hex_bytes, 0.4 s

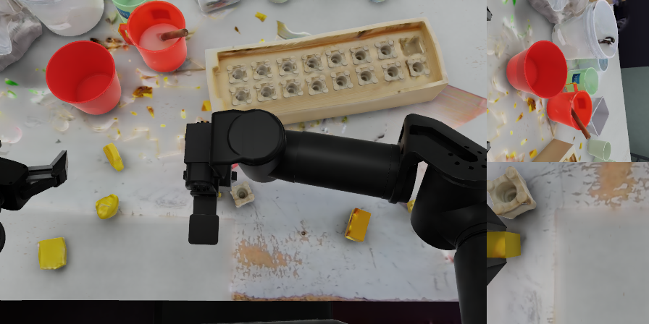R -63 815 173, 0 100 0, -100 0 3, 26. L -339 650 209, 19 57 80, 97 4 -25, 107. Camera 857, -1 97 26, 100 1 0

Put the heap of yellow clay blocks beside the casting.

8007FB80B7FE8027EA9E5800800800800800800000
